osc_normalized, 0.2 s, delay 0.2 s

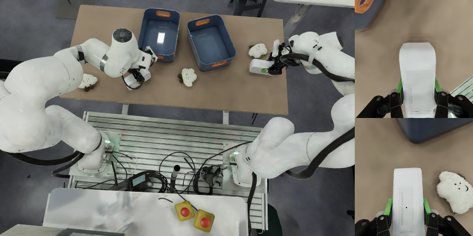R 454 -442 56, 5 58 -81, 100 -8 0, 47. L 325 211 58, 0 0 -100, -75 -66 0, 47. Camera -173 -27 1115, 28 1 -96, 9 -100 1

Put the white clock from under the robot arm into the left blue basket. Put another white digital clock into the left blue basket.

[0.008, 0.021, 0.187, 0.000, 0.000, 0.000, 0.81, 0.139, -0.061, 0.268, 0.000, 0.002, -0.234, 0.82]
